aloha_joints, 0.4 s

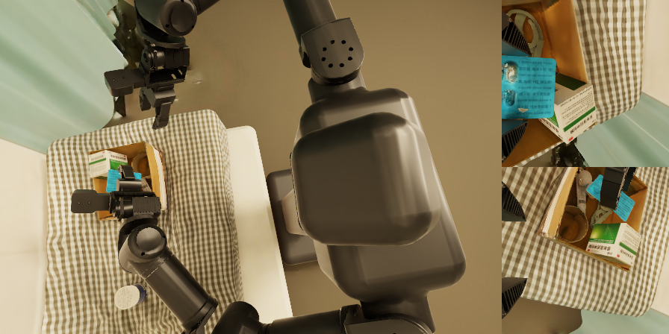R joints -82 -85 73 -119 -112 62 -23, 437 -325 228, 46 19 -87, 38 -93 0, 61. L joints -67 7 -69 -71 111 35 47, 564 -167 161, 46 -48 -75, -32 -88 36, 70. Camera 208 31 953, -4 -22 -97, -99 17 0
[-1.174, 0.117, -1.206, -1.244, 1.935, 0.605, 0.826, 0.75, -1.424, -1.482, 1.274, -2.070, -1.953, 1.090, -0.399, 0.64]

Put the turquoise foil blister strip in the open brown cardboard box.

[-1.144, 0.090, -1.309, -1.229, 1.884, 0.453, 0.753, 0.60, -1.424, -1.482, 1.274, -2.070, -1.953, 1.090, -0.399, 0.65]
